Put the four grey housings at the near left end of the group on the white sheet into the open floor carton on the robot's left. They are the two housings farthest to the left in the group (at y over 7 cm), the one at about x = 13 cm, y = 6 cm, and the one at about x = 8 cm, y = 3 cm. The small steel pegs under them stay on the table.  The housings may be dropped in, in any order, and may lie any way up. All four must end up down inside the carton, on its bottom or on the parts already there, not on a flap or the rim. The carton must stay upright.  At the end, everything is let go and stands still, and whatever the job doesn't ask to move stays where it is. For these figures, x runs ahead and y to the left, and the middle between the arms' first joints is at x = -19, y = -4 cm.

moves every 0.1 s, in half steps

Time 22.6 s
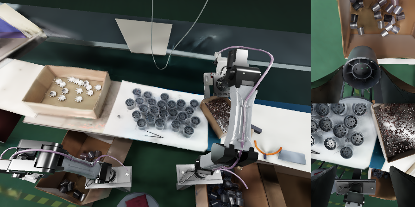C559 R570654355501588547600497505087 L351741288464593509531503595055

hold
hold
hold
hold
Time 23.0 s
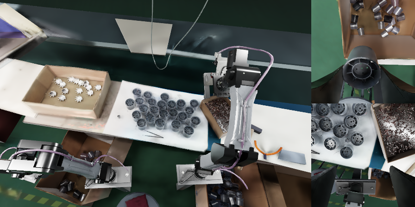C559 R570654355501588547600497505087 L350741288464593509530503595055

L502500500500500500526
L502500500500500500526
L502500500500500500515
hold
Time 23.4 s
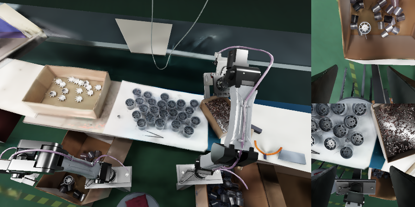C559 R570654355501588547600497505087 L350741288464593509530503595081

hold
hold
L512496507
L521490513
